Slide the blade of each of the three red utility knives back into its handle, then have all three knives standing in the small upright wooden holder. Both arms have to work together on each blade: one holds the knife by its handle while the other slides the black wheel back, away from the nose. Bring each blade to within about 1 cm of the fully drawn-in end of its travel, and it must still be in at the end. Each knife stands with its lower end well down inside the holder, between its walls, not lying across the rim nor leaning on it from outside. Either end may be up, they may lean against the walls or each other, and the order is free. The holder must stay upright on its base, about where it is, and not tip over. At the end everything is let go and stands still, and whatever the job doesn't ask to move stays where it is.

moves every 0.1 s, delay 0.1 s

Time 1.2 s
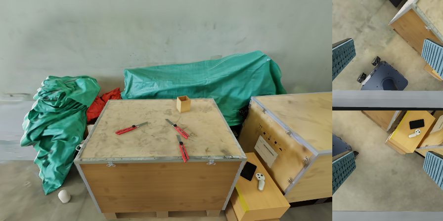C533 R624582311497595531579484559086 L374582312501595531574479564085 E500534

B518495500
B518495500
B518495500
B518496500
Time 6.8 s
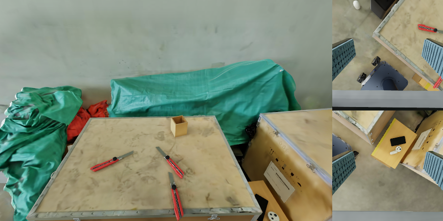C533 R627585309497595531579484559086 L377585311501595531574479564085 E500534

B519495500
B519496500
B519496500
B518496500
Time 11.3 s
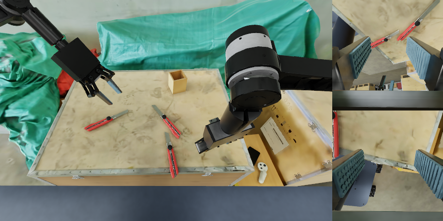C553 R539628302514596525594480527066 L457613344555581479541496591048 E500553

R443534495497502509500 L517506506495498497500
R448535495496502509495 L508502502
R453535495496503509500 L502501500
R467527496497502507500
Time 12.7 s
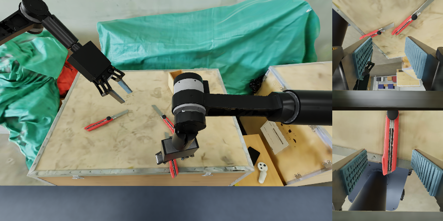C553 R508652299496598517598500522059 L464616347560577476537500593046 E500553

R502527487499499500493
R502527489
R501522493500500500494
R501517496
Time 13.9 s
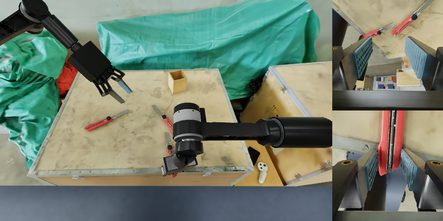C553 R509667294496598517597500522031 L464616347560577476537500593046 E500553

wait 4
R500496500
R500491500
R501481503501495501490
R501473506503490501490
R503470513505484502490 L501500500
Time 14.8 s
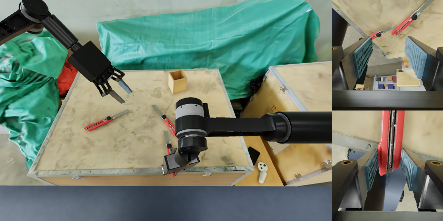C553 R509661294495598518596500528031 L464616347560577476538500593046 E500553

R504469517506478502490 L502500499
R507475524506477503490 L510498496
R508481528506476504490 L517497493
R510487533506476504490 L526496490
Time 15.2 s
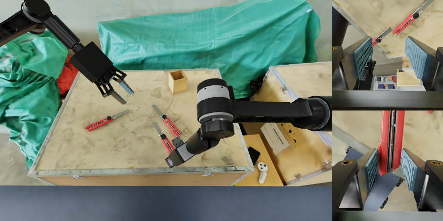C553 R511649303482596523577500563031 L467615345559577475538501593046 E500553

R511491536506476505490 L533494487
R511492536504476506490 L533499487
R511492535503477506490 L529506488
R509493529503482505490 L520516492
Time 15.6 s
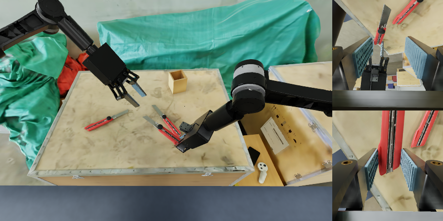C553 R515645316468592520550498587031 L480614340560577475538500593046 E500553

R508495524502486504490 L513525495
R505497514501492503490 L507522497
R502499506500498502490 L503516498
L501508499
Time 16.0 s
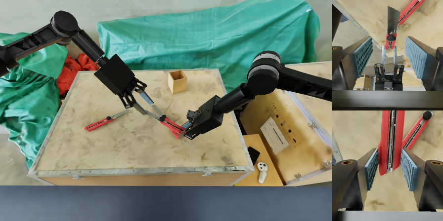C553 R518643325460590517534498594031 L485623338559577475538500593046 E500553

L500502500
hold
hold
L503502499501499500496
L505504499
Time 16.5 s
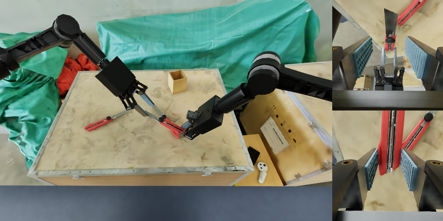C553 R517643325459590516533498594031 L485624338559577476538500593046 E500553

L509507497500500500476
L512511496500500500479
L514512496500500500469
L515511496500500500485
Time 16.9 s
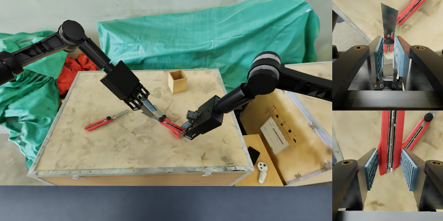C553 R517643325459590516533498594031 L490628336560577476537500593007 E500553

L517510494500500500494
L518509493
L521508492
L523508491
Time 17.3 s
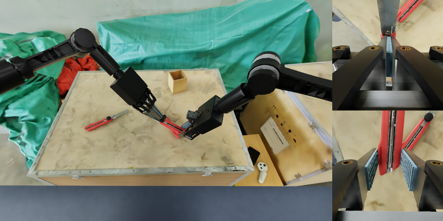C553 R518643325459590516533498594031 L498632334560577477537500593000 E500553

L524508490
L525508489
L525507490
L524507490
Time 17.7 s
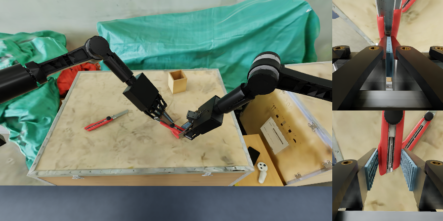C553 R518644325459590516533498594031 L507635330560577477537500593000 E500553

L521506491
L517505493
L511503495
L506501497
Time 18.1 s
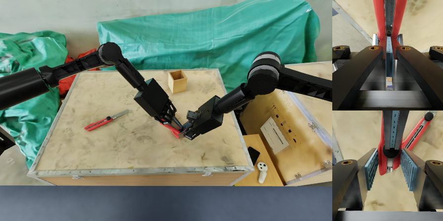C553 R518644325459590516533498594031 L515638326559577476538500593000 E500553

L503501499
hold
hold
hold
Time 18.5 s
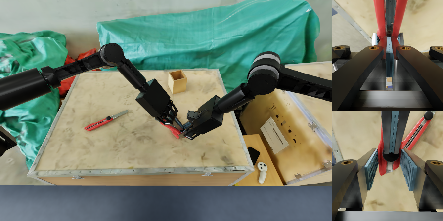C553 R518644325460590516533498594031 L516638326559577476537500593000 E500553

L498497501
L495494502
R500498503503497498490 L488485506501498499514
R501497505506494496490 L482477508502496499506
R500491513515485490490 L475473517504490499513
R500486522524477485490 L471471525506486498507
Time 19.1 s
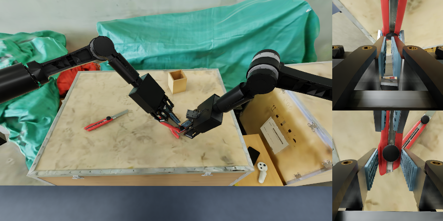C553 R518642328464591522521484597031 L509629330562577483530497595007 E500553

R500481528528474483490 L468479537507484497518
R501478532529473481490 L467487546508483497514
R500477533526476481490 L466493551508483497521
R499478532522480482490 L466496554508483496514
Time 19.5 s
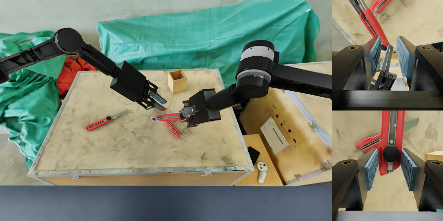C553 R518634340474586545479450584031 L497623345566575505509486599025 E500553

R499478532520482483490 L466496554508483496521
R500478532519483483490 L466496553508483496514
R500478533517485483490 L468497548507485495521
R500478532516486484490 L471498544507487495515
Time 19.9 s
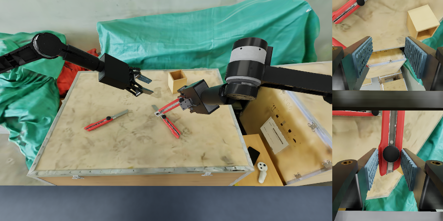C553 R518625354481575563443439555031 L483621368567568530482475595048 E500553

R500478532516487484490 L480499530505491497511
R500478532516488483490 L488499517502495499500
R500478532515489483490 L495499508
R500478532514489484490 L499500502
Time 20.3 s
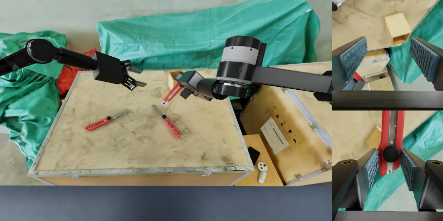C553 R518613370485561578417449524031 L476620380565564542471470591060 E500553

R500478532513490484490
R501478532513491483490
R500479532513491483490
R499481532513492484490
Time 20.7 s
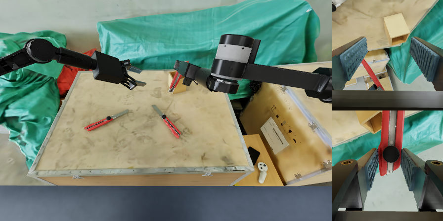C553 R519603384487548587404471501031 L476620380565564542471470591060 E500553

R498487533513493484490
R497492535512493484490
R496499535511494485490
R495505535511495487490
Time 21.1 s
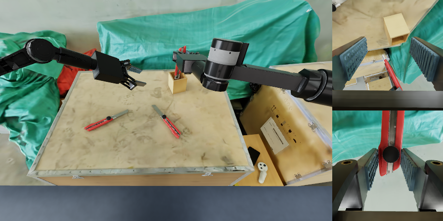C553 R518599397487535593401493489031 L476620380565564542471470591060 E500553

R495509530508496490490
R496512526504498493490
R497510517502499497490
R497507510
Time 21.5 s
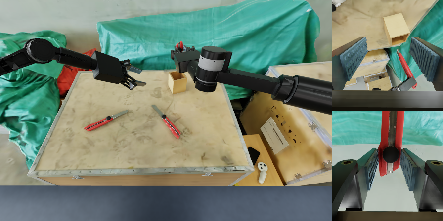C553 R516603411487527595402509484031 L476620380565564542470470591060 E500553

R499504505
hold
hold
hold
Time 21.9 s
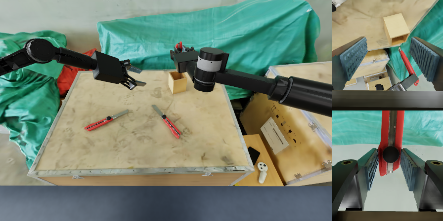C553 R516604412487527595402509484031 L476620380565564542471470591060 E500553

hold
R500502503
R500504505501501501490
R500510507
R499516508501501500490
R501521506
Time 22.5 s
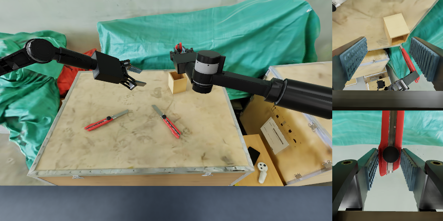C553 R516608415488526596401508486031 L476620380565564542471470591060 E500553

R501525503
R502527503
R503527503
R504528504
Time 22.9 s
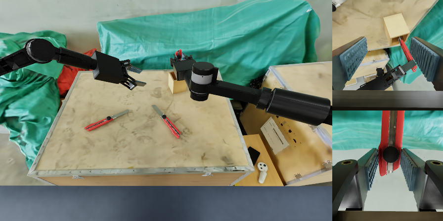C553 R517617416488525596401508486031 L476620380565564542471470591060 E500553

R504529504
R504527504
R503526504
R502520502
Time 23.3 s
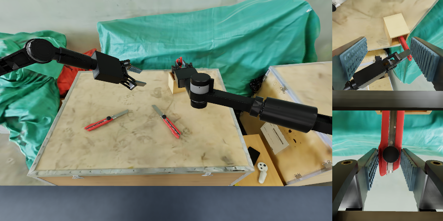C553 R519629418488526596401508486031 L476620380565564542471470591060 E500553

R501515501
R501510501
R501506501
R500502501500500500514
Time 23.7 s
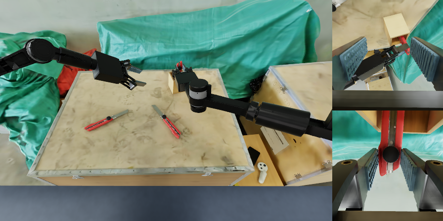C553 R519635419488526596401508486031 L476620380565564542471470591060 E500553

R500500500500500500514
R500500499500500500513
R500500500500500500506
hold
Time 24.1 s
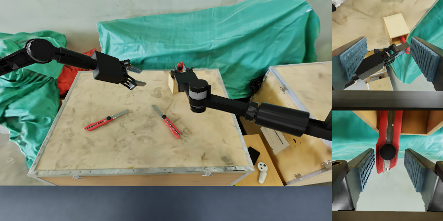C553 R519635419488526596401508485042 L476620380565564542471470591060 E500553

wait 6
R501499494 L492503496499499501500
R501497489 L484507491498498501500
R503494481497503503500 L468512483495496503500
R504492474494506506500 L455517477492495505500
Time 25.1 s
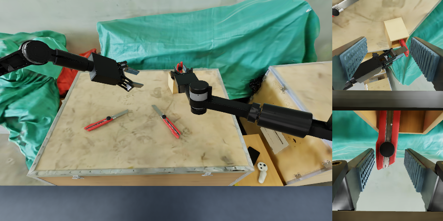C553 R519634415488526596401507486042 L471622377563566542468472591060 E500553

R504490472489510511500 L447520473491494505500
R505488471484514516500 L444520471491493505500
R504486471482517520500 L443521471490492506500
R503486472481518521500 L443521471490492505500
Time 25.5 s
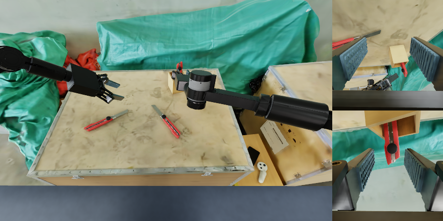C553 R522630402500547588402482510042 L445632363552577537460484590060 E500553

R501487471480518521500 L444521471490493505500
R500489470480518522500 L444522471490492505500
R500489470480518521500 L447525472490492505500
R500491469480518521500 L449529473490492505500
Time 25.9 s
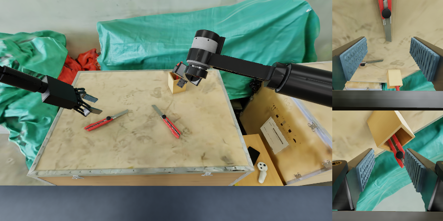C553 R522626388502572569420460544042 L422642351542586530451494587060 E500553

R499492469480517522500 L461528479492493504500
R500493469480517522500 L471524484494495503500
R501492470480516522500 L484514491496497502500
R500492469479515523500 L494506497
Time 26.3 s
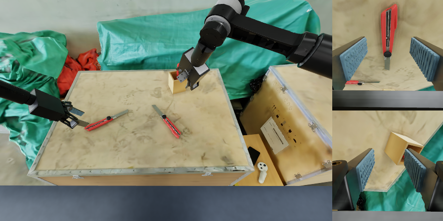C553 R521623374489589544450457575042 L409651344536590524444500583060 E500553

R501492469479515523500 L498502499
R500492470479514523500
R500492470479513523500
R501493469479512524500
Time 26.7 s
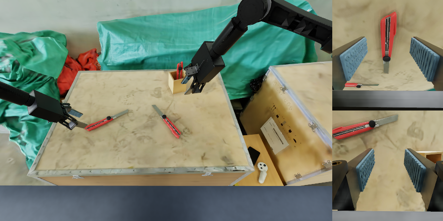C553 R521620360464591520482472594042 L409652344536590524444500583060 E500553

R501493471480510523500
R501494474481509521500
R501496481486506515500
R501498488491504510500
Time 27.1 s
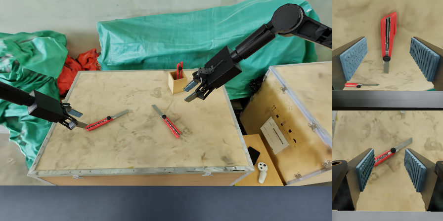C553 R521617350441580504498493600042 L409652344536590524444500583060 E500553

R500498494495502505500
hold
hold
hold
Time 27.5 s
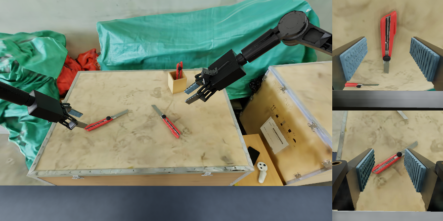C553 R521617348436576501501500600042 L409652344536590524444500583060 E500553

hold
L501506501
L503512501
L503521502499499501494
L504528502499499501494
L503526501500500500491
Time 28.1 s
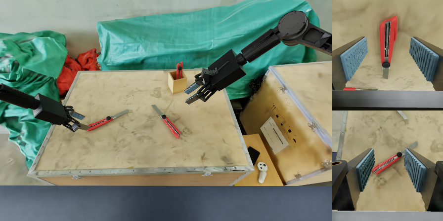C553 R521617348436576501501500600042 L409659344535591524444500583056 E500553

L502522501
L501514500
L501507499
L500503500499500500460
